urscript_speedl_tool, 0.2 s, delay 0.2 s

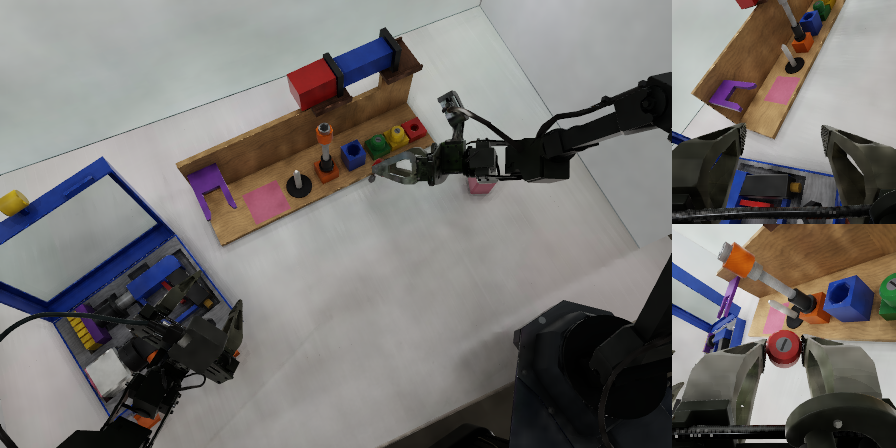R 72 652 350, -91 38 17, 41 76 51, 27. L -181 622 128, 27 45 85, 75 46 -47, 67. Camera 763, -1 94 35, 100 1 0

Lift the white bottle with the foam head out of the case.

speedl(in_tool([0.025, 0.049, -0.023, -0.13, -0.02, -0.23]), a=5) # right
rq_move(255) # right
speedl(in_tool([-0.030, -0.009, -0.017, 0.05, -0.23, 0.15]), a=5) # left
rq_move(0) # left
